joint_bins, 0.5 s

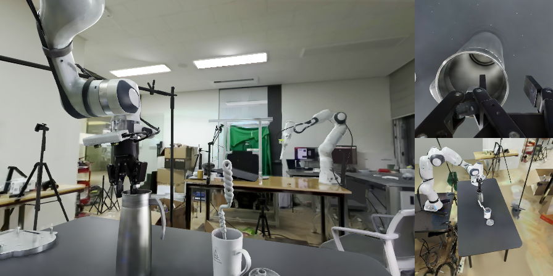R joints 3 17 14 -119 -11 132 24, 550 150 220, -3 -9 -100, 0 100 -9, 52. Camera 92 -317 344, 91 41 8, 41 -91 1

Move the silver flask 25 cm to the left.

128 128 128 128 128 128 128 150
